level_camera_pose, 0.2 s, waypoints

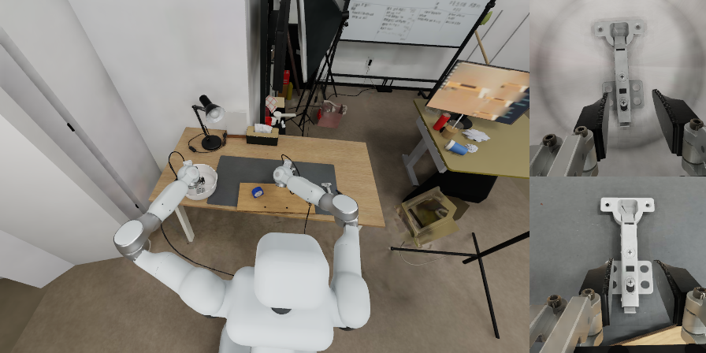R 171 1103 890, 22 77 60, 95 -4 -30, 34. L -368 1074 779, -11 89 44, 96 -2 28, 34. Camera 1162, 2 79 62, 100 -2 0
R543776472522577560595496470034 L408769445489589544596498528034

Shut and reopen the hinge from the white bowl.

R543776472522577560596495471034 L406769445487590541596501528034
